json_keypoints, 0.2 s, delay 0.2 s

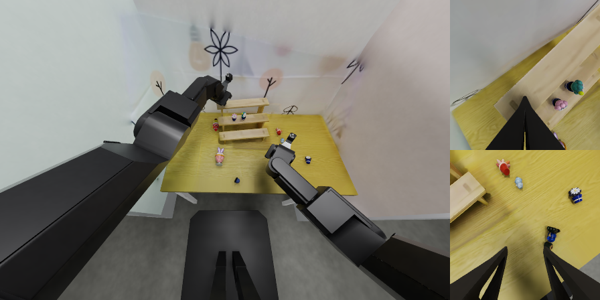R 494 -230 93, 38 -29 -88, -59 -81 1, 59. L 779 27 179, 41 -31 -86, -61 -79 -1, 0. Base. Camera 219 26 642, 50 0 -87, 0 -100 0
{"right": {"points": [448.6, -195.2, 198.2, 517.5, -198.3, 92.3, 470.8, -262.3, 93.4]}, "left": {"points": [730.0, 64.3, 281.6, 773.3, 19.1, 178.7, 785.5, 34.9, 178.9]}, "base": [0.0, 0.0, 0.000]}

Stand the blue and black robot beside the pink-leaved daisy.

{"right": {"points": [447.3, -252.7, 183.5, 510.4, -264.7, 74.5, 451.1, -318.5, 75.5]}, "left": {"points": [724.5, 67.9, 267.7, 764.7, 23.9, 163.0, 776.9, 39.8, 162.9]}, "base": [-0.1, 0.0, 0.000]}
